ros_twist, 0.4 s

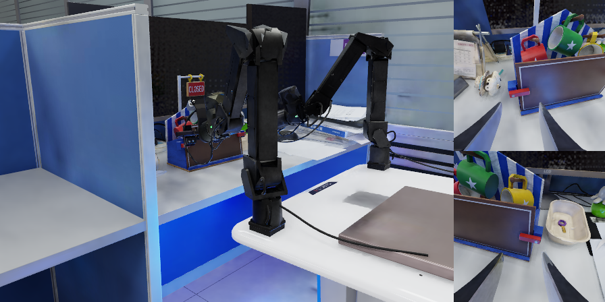R 368 -105 113, 92 15 -37, 16 -99 1, 49. L 392 144 118, 89 -29 -35, -31 -95 -1, 49. Camera -442 910 365, 65 -71 -25, -74 -68 0

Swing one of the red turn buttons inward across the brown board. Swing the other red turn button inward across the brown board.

right_twist: {linear: {x: -0.034, y: -0.014, z: 0.007}, angular: {x: 0.00, y: -0.01, z: 0.03}}
right_gripper: {position: 0.050}
left_twist: {linear: {x: -0.032, y: 0.020, z: 0.007}, angular: {x: -0.01, y: -0.01, z: -0.02}}
left_gripper: {position: 0.050}
